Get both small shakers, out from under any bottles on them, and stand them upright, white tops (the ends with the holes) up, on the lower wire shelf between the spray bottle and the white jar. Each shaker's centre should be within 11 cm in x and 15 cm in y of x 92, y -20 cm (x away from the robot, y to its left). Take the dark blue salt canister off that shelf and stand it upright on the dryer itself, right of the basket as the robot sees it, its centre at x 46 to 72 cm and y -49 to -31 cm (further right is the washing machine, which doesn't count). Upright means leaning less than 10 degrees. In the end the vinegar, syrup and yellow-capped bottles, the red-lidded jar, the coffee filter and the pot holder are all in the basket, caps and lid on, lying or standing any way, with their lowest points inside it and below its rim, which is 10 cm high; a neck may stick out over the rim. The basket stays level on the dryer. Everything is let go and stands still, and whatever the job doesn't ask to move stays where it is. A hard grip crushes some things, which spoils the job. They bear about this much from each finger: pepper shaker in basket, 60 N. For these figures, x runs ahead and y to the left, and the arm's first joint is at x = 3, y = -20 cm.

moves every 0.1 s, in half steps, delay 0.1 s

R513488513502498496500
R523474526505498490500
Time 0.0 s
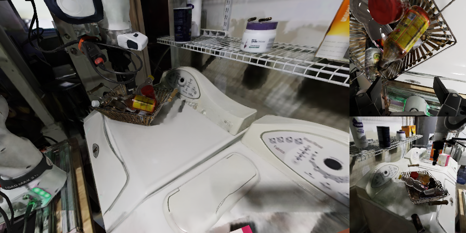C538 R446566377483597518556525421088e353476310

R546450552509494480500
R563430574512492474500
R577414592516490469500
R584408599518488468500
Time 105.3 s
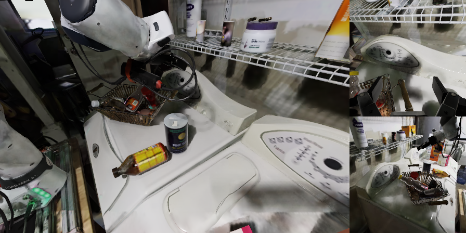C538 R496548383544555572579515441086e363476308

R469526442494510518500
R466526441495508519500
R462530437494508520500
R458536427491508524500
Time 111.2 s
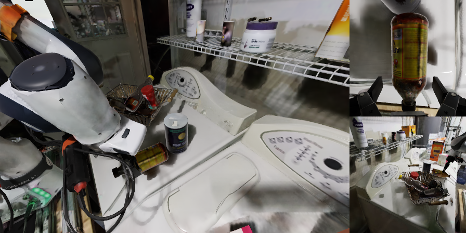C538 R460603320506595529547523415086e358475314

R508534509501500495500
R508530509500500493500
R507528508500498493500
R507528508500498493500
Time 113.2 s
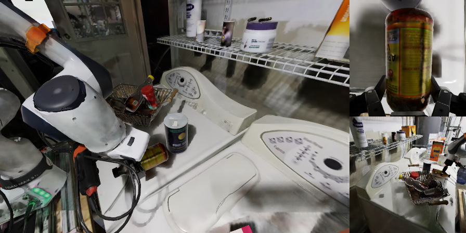C538 R462611323509595530548522415072e365475314

R500498500500500500460
R500498500500500500460
R500498500500500500460
hold
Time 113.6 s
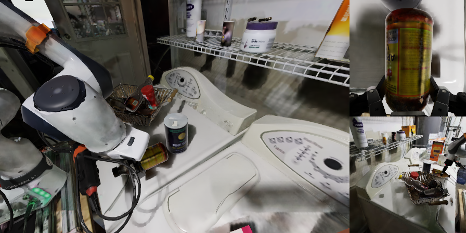C538 R462611323509595530548522415071e365475314

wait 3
R499480494
R498462489
R494426478
R492392467
R491370461
R490362460
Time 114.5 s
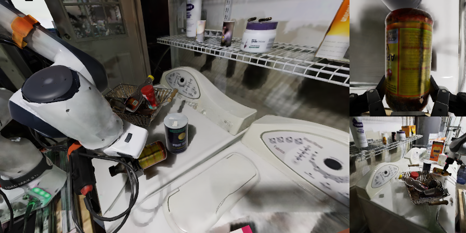C538 R461605320508595530549522415071e359476313

R488376465
R489392470
R491428477
R494456483
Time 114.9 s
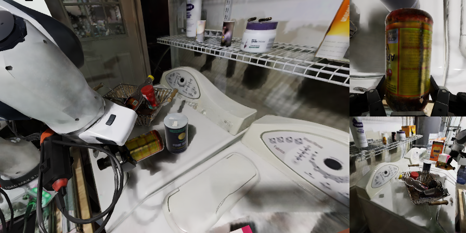C538 R460589316510594532549523416071e346477312

R494476487496504505490
R497484488496502505490
R498484489496502505490
R501484490
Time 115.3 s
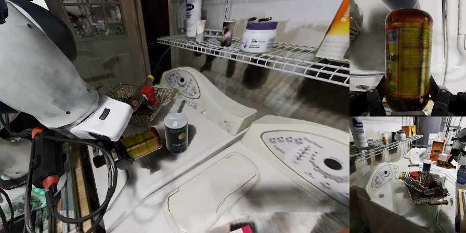C538 R459586315510594531548523416071e344478312

R502488492
R501492495
hold
hold
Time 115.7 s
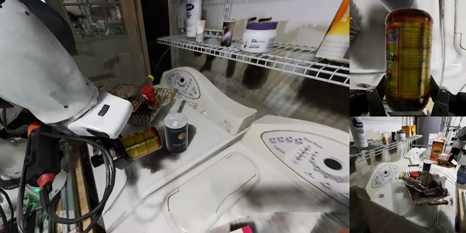C538 R459584314509595530547523415071e344478313

hold
hold
R497492518498502504490
R492482533497504507490
R486462562496510512490
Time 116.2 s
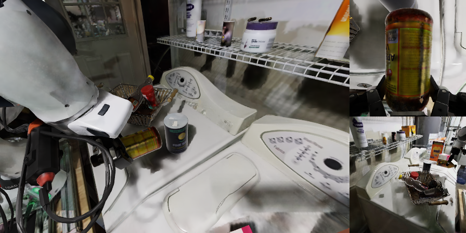C538 R459584315508595530547523415071e343478313

R483446583496512516490
R481440591494514518490
R483442592494514518490
R485448587496512516490
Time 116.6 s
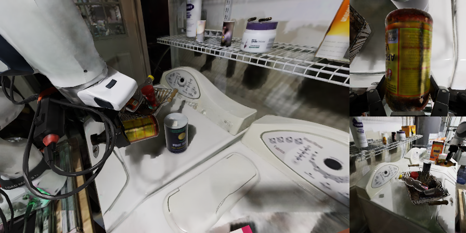C538 R456577326501597526539524411071e341478315

R486456588496512516490
R485460591499514517490
R487462594500514519490
R486468600500514519490
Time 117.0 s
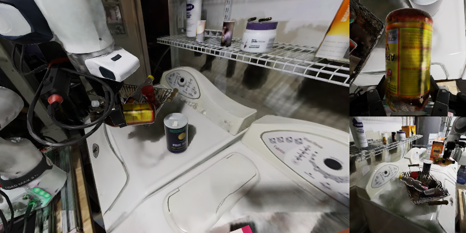C538 R453570338494597522531522408071e340479317

R489472605501514521490
R490480607501514521490
R491490608502514522490
R492500610501514525490
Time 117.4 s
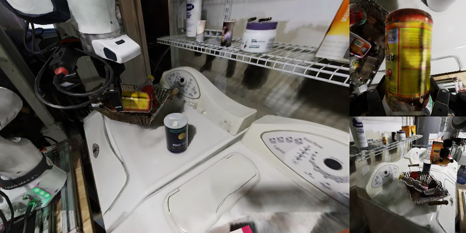C538 R449565351487597519522522405071e341478318

R494504609501514525490
R495512611501514525490
R493518612501516525490
R492522610501516525490
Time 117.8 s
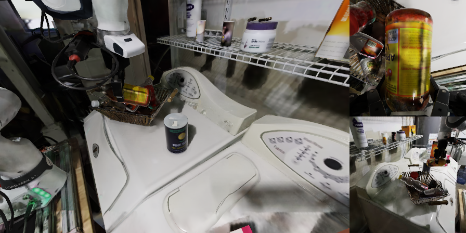C538 R446566365479596518513521403071e347477320

R492534606501514525490
R494546602502512522490
R497548588502512520490
R505562574503510517490
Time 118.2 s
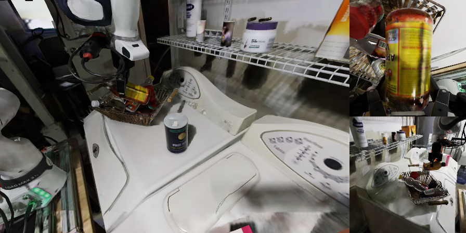C538 R443570378470594517505519402071e355475323

R513568560505508511490
R517570551506506506490
R515554540507504503490
R512548535507504503490
